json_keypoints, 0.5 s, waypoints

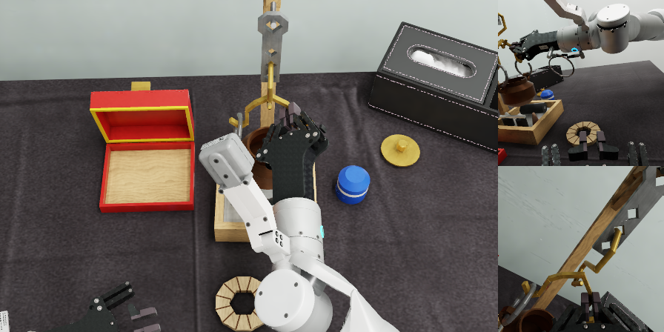R 587 -36 220, 100 0 2, -1 -81 59, 5. L 358 136 90, 28 -96 3, -95 -28 -14, 13. Camera 89 13 838, 56 0 -83, 1 -100 0
{"right": {"points": [466.8, -36.4, 217.5, 586.9, -25.8, 212.5, 586.6, -46.3, 227.3]}, "left": {"points": [324.6, 250.7, 86.2, 342.7, 131.0, 87.3, 374.2, 140.3, 91.9]}}

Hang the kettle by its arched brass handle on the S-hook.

{"right": {"points": [466.3, -35.6, 212.6, 586.3, -26.5, 208.5, 586.3, -42.7, 220.3]}, "left": {"points": [324.8, 250.9, 86.3, 343.2, 131.2, 87.4, 374.3, 140.5, 91.9]}}
